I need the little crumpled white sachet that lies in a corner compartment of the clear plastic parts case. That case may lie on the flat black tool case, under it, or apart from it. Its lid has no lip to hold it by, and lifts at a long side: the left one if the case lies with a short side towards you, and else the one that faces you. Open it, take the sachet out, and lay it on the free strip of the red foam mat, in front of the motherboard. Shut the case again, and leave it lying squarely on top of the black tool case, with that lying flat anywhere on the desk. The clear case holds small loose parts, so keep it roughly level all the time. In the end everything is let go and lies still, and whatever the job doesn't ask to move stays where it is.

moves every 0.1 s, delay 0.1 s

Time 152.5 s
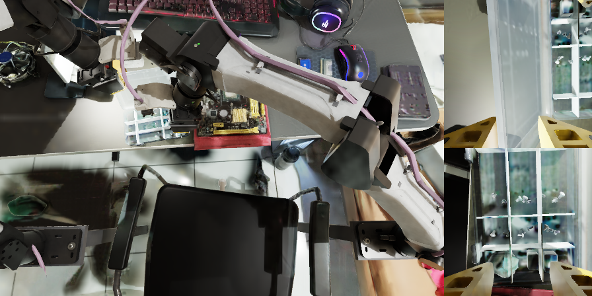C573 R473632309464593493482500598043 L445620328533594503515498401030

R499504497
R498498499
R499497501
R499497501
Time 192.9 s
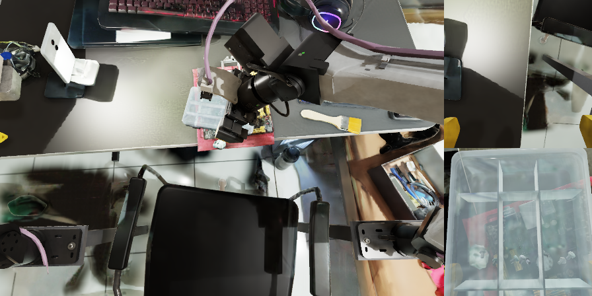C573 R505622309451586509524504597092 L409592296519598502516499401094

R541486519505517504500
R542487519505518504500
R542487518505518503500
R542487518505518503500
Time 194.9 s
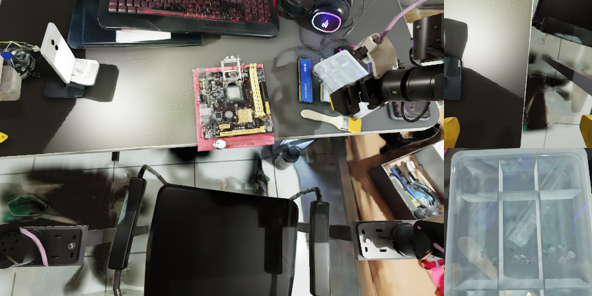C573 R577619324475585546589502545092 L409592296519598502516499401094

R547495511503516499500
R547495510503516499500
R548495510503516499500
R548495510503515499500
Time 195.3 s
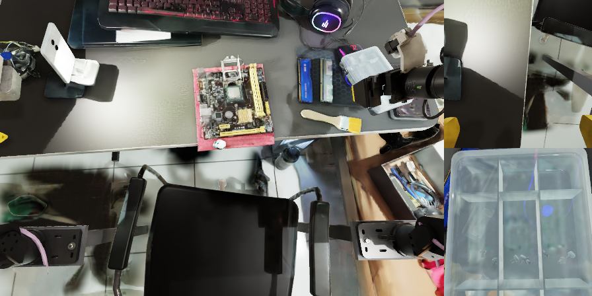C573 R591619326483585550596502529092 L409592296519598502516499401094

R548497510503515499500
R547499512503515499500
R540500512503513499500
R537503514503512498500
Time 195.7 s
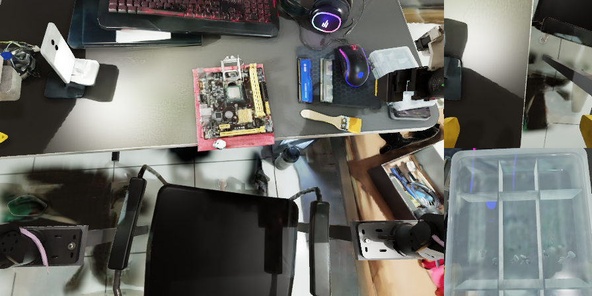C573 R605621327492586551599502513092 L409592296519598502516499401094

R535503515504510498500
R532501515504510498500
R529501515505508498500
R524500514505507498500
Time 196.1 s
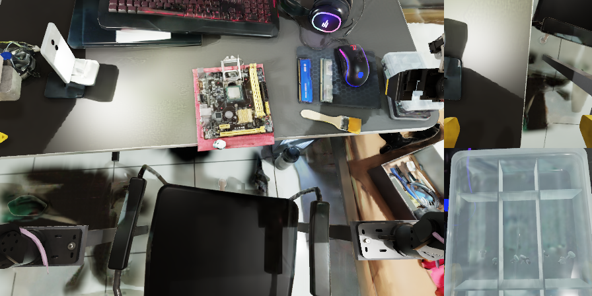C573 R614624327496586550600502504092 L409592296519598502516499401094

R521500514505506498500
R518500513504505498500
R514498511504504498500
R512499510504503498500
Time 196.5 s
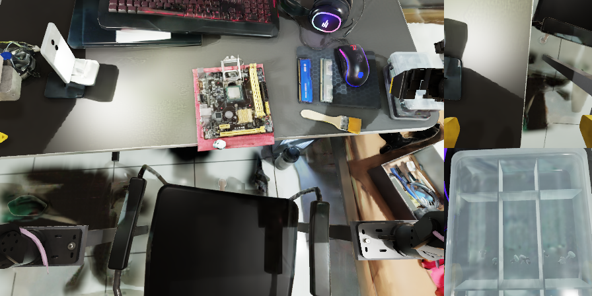C573 R617626329498586551600502500092 L409592296519598502516499401094

R512499510504503498500
R513502509504503498500
R513505507503504498500
R512504506502503498500
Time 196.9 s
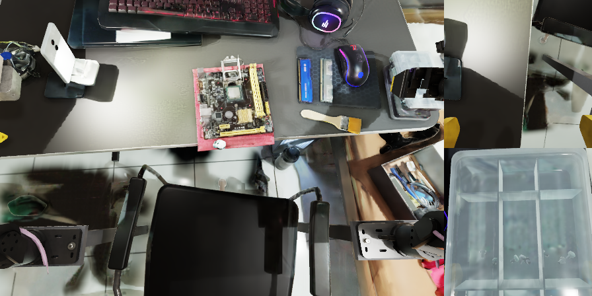C573 R619626330499585553600502499092 L409592296519598502516499401094

R509504505502503498500
R508503504502502498500
R508501503502502498500
R507501503
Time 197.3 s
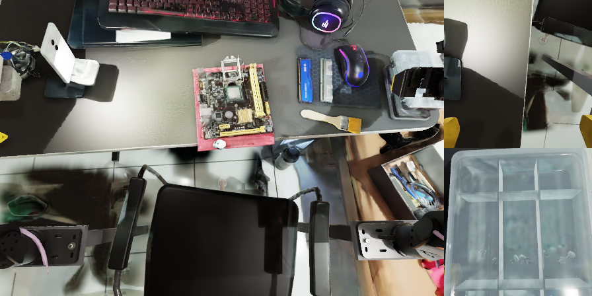C573 R619627331500584553600501498092 L409592296519598502516499401094

R507501502
R507502502
R506502502
R504502501
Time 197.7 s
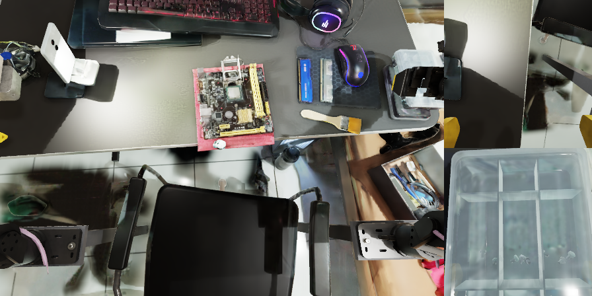C573 R621627331501584554600500497092 L409592296519598502516499401094

R502500501
hold
hold
hold
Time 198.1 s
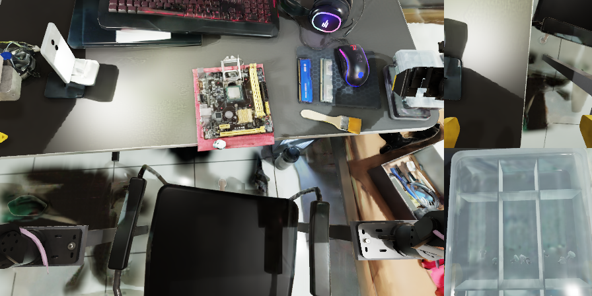C573 R621627331502584554600500496092 L409592296519598502516499401094

hold
R501503498
R502507497501500500500
R502510495502500500500
R501511495
R500507498
R500504502503498500500
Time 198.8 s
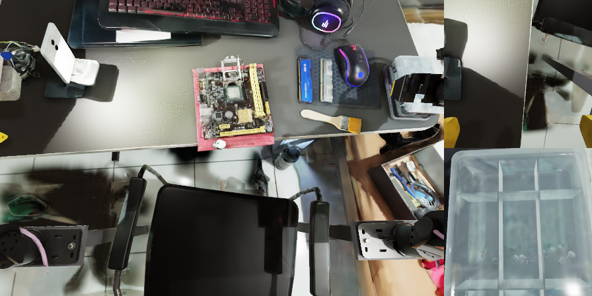C573 R622631329503584554600500494092 L409592296519598502516499401094

R499504503503498500500
R498507502502498500500
R497509501
R497506501
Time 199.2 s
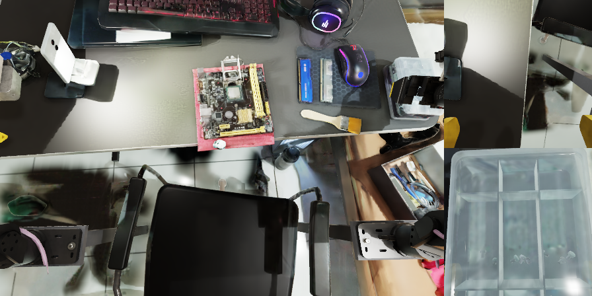C573 R623633329504583556600499494092 L409592296519598502516499401094

R497503501
R497503499
R497503499
R496503499
R496503499
R497503499
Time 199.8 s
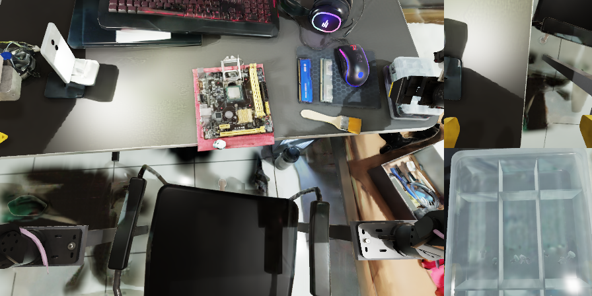C573 R623633330504582557600499494092 L409592296519598502516499401094

R497503499
R497503498
R498503498
R498503498
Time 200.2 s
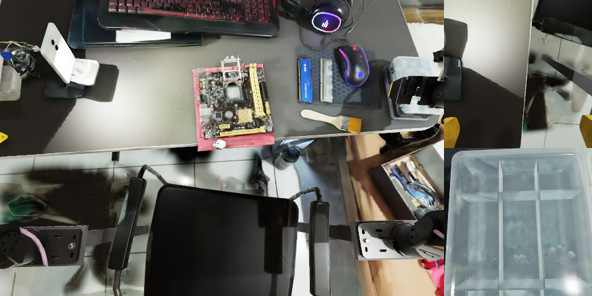C573 R622633330503582557600499495092 L409592296519598502516499401094

R498503498
R499503497
R499503497
R499503497
R499502497
R499502497
R500502498499500501514
R500501499
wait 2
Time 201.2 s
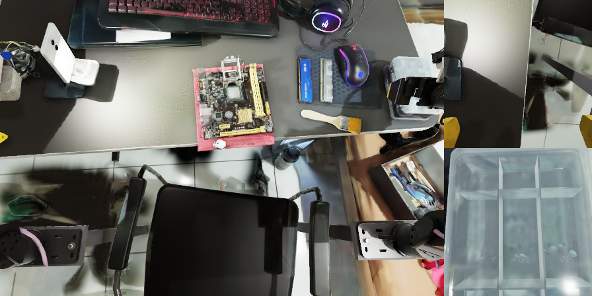C573 R622634330502582557600500496093 L409592296519598502516499401094

R501497501
R501497501
R501497501
R501497502
R501496502
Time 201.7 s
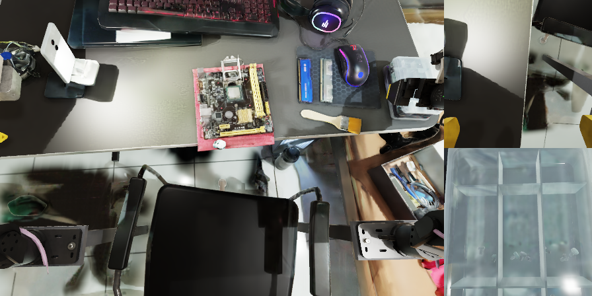C573 R622634329502583556600500496093 L409592296519598502516499401094

R501496502
R501496503
R501496503
R501496503
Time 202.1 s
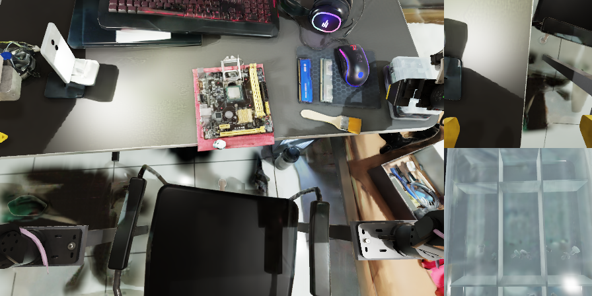C573 R622634329502583556600501496093 L409592296519598502516499401094

R501496503
R501496503
R501496503
R501496503
R501491503
R501486503
R501481503
R501479501
R500480499
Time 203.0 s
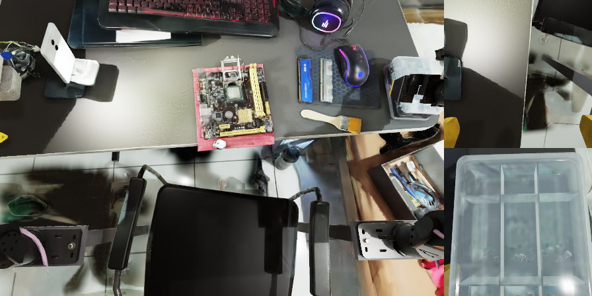C573 R622630331502582557600500496093 L409592296519598502516499401094

R500482497
R500474494
R500466492
R500455488
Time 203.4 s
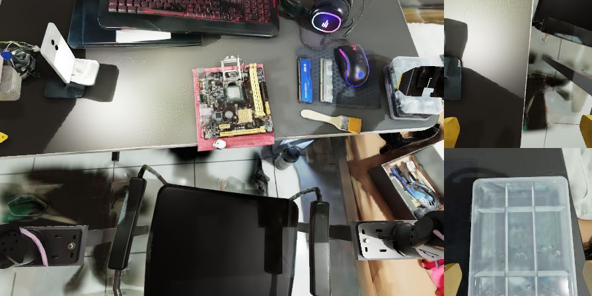C573 R622621331502582558600500496093 L409592296519598502516499401094

R499450486
R498450482497500501500
R497453480495500501500
R497474482494500502500
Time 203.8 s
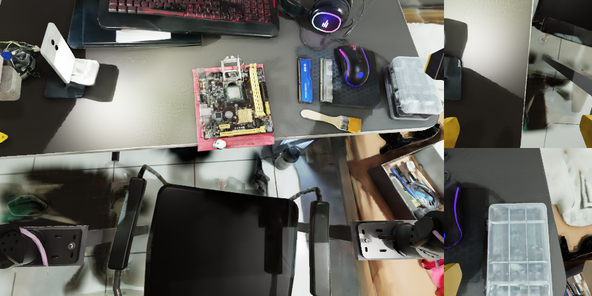C573 R623602329504579561600499496093 L409592296519598502516499401094

R497492485494500502500
R497508487493500502500
R498510491495500501500
R499507495497500500500
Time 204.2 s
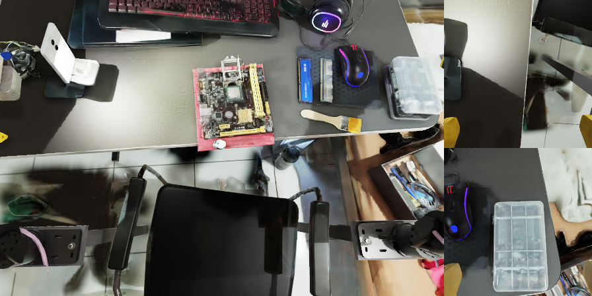C573 R622598326502581558600500496093 L409592296519598502516499401094

R500505497
R500505497
R500505497
R500504498
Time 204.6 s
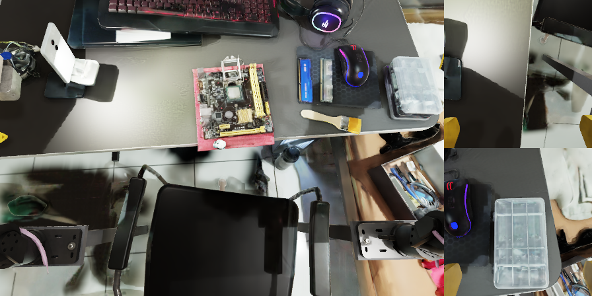C573 R622599326502582558600500496093 L409592296519598502516499401094

R500504498
R501503499
R501502499
hold
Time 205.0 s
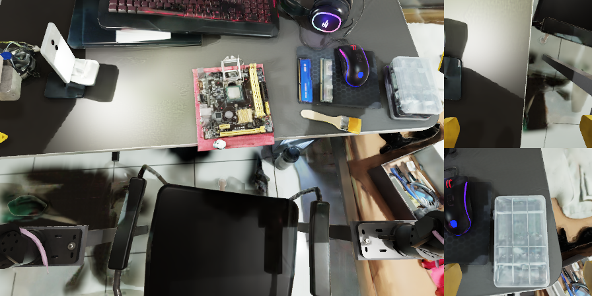C573 R622600326502582557600500496093 L409592296519598502516499401094

hold
hold
hold
hold
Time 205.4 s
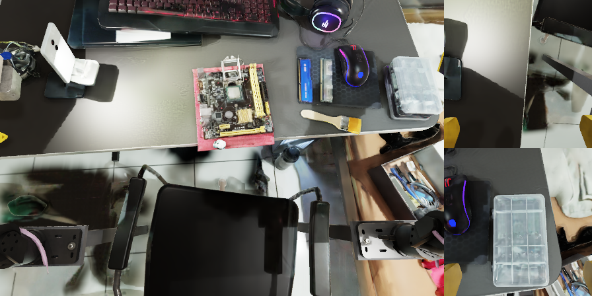C573 R622600325503582557600500496093 L409592296519598502516499401094

hold
hold
hold
hold
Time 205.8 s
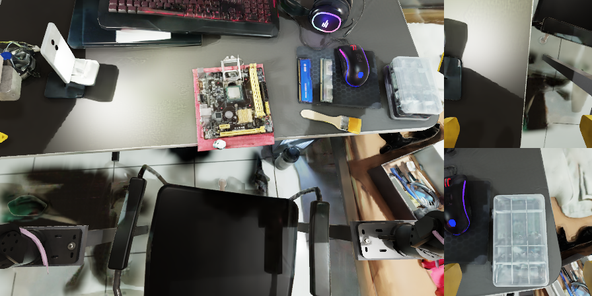C573 R622600325503582557600500496093 L409592296519598502516499401094

hold
hold
hold
hold
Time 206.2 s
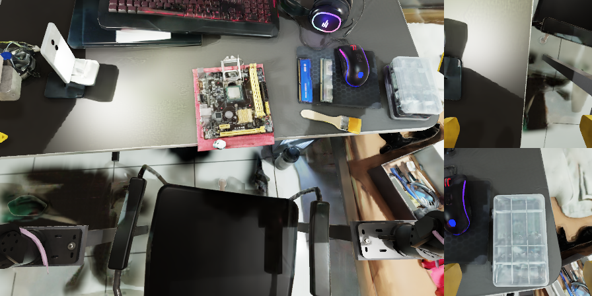C573 R622600325503582557600500496093 L409592296519598502516499401094

hold
hold
hold
hold
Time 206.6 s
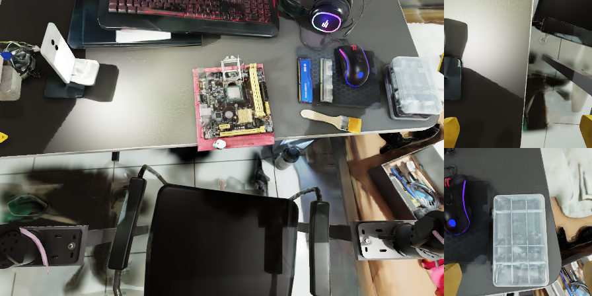C573 R622600325503582557600500496093 L409592296519598502516499401094

done
